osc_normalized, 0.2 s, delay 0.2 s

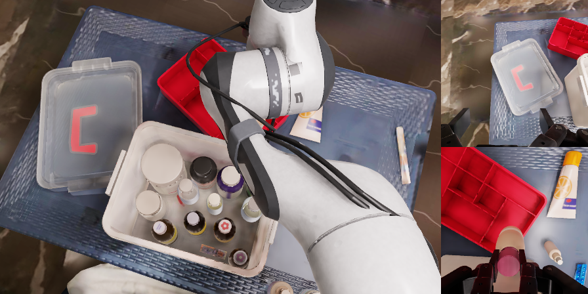R 650 -60 201, -2 1 -100, 9 -100 -1, 28. L 351 401 397, 50 -1 -86, -3 -100 -1, 88. Camera 297 -89 999, 29 9 -95, 31 -95 0

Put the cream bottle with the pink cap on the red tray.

[-0.002, -0.004, -0.137, -0.004, -0.002, 0.001, 0.99, 0.000, 0.000, 0.000, 0.000, 0.000, 0.000, -1.00]
